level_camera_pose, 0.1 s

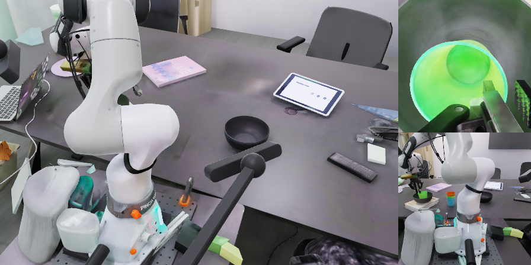R -399 770 1256, 11 99 -8, -90 13 42, 23. Camera 899, 0 61 80, 100 0 0
R400693564511599492410513542023

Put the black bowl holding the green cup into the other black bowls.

R400687564511599492410513542033
